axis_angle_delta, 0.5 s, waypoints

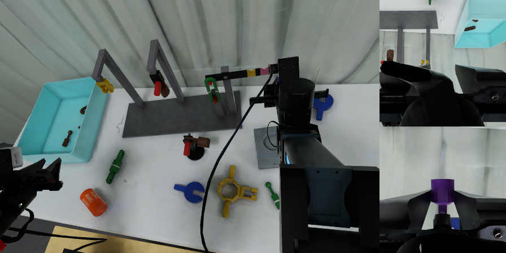R 603 -204 156, 92 12 -38, -13 99 0, 32. L 289 321 245, 88 13 -46, -15 99 0, 44. Camera 165 -189 705, 45 32 -84, 20 -95 -26

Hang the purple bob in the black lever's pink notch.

right position: -0.3 1.6 -0.2; rotation: 0.36 0.30 0.88 0.7; gripper: 0.0
left position: 0.0 0.1 -0.1; rotation: 0.22 0.02 -0.97 0.7; gripper: 4.5
